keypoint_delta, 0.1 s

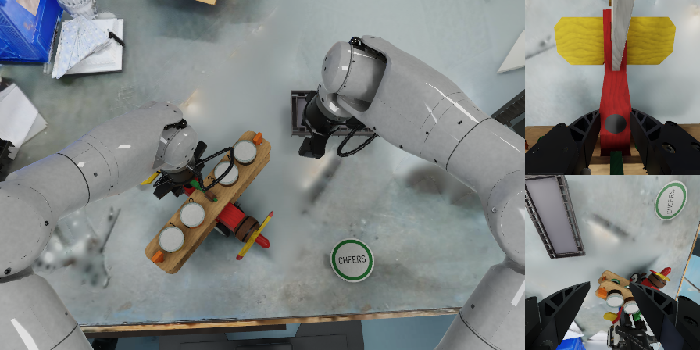R 80 790 374, -24 97 4, -13 1 -99, 63. L -169 927 318, 0 100 0, 61 0 79, 40. Camera 1026, 0 94 34, 100 0 0

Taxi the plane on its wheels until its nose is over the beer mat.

R500500500501500504500500495 L500500500476500468525500532
